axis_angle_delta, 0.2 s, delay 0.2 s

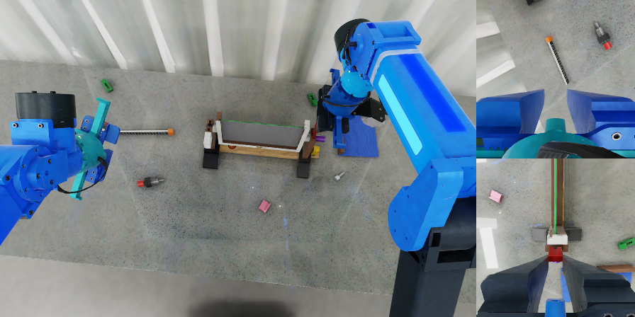R 460 -164 173, -1 16 -99, 100 -7 -2, 17. L 370 245 233, 54 0 -84, -79 35 -50, 26. Camera 138 -2 750, 38 2 -92, 4 -100 0

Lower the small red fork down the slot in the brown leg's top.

right position: 0.1 0.0 -0.7; rotation: -0.99 -0.12 0.01 0.5; gripper: 0.3
left rotation: -0.05 0.20 0.98 0.1; gripper: 2.5
